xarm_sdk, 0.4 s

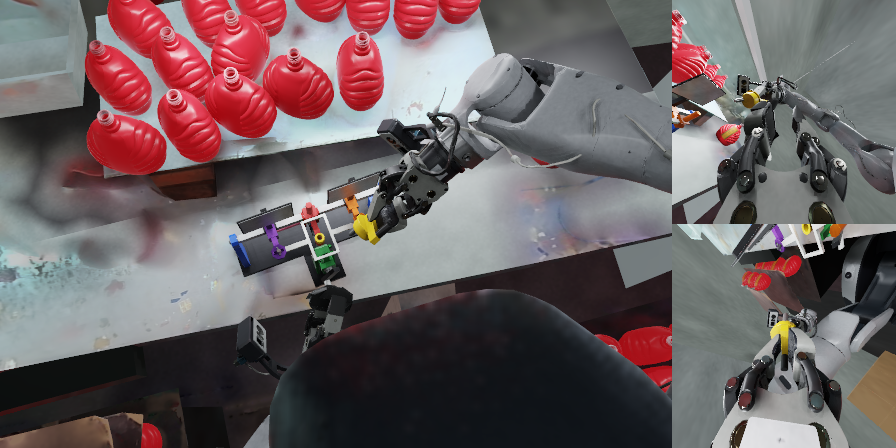R 399 -87 294, -27 79 -55, -49 -61 -63, 10. L 298 0 304, 69 -43 58, -63 4 78, 18. Camera 163 35 1042, 31 -8 -95, -26 -97 0
right.set_servo_cartesian([399.4, -87.2, 293.9, -131.6, 33.3, -7.0])
right.set_gripper_position(67)
left.set_servo_cartesian([297.9, -0.3, 304.2, 53.5, -14.1, 68.2])
left.set_gripper_position(128)

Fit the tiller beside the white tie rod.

right.set_servo_cartesian([408.7, -63.8, 272.0, -145.8, 22.8, -5.5])
right.set_gripper_position(0)
left.set_servo_cartesian([297.7, 0.5, 304.0, 53.5, -14.2, 68.2])
left.set_gripper_position(136)
